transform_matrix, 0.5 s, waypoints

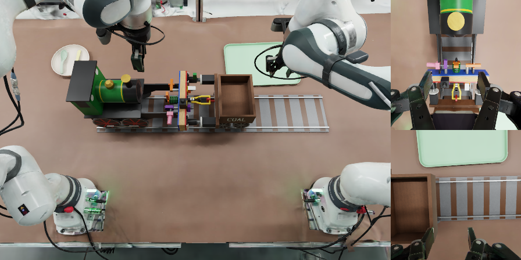R 380 -273 339, 2 -3 -100, 1 -100 3, 50. L 388 200 412, -1 12 -99, 100 0 -1, 66. Camera -92 21 1039, 35 1 -94, 0 -100 -1
right matrix: 1.000 0.006 0.022 0.380 0.006 -1.000 -0.026 -0.273 0.022 0.026 -0.999 0.339; gripper: 0.050
left matrix: 0.006 1.000 -0.012 0.388 0.993 -0.004 0.121 0.200 0.121 -0.013 -0.993 0.412; gripper: 0.066

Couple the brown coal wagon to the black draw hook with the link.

right matrix: 1.000 0.006 0.021 0.381 0.006 -1.000 -0.025 -0.273 0.021 0.025 -0.999 0.337
